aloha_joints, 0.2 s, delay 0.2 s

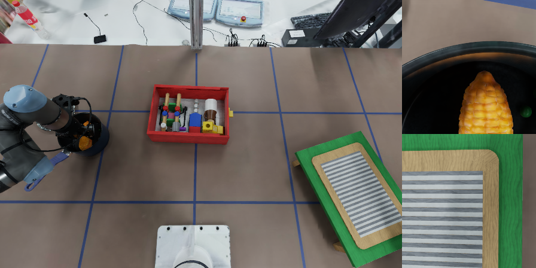R joints 77 -125 130 -82 138 1, 265 -674 252, -3 8 -100, 30 -95 -8, 43. L joints -46 -97 -97 -112 -121 -64, 459 449 38, -1 0 -100, 17 -99 0, 35. Camera 188 -20 788, 36 -1 -93, 0 -100 1
[-0.803, -1.697, -1.685, -1.961, -2.108, -1.121, 0.39, 1.337, -2.173, 2.265, -1.431, 2.402, 0.020, 0.49]

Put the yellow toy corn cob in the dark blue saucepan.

[-0.794, -1.700, -1.671, -1.977, -2.102, -1.130, 0.00, 1.337, -2.173, 2.265, -1.431, 2.402, 0.020, 0.50]
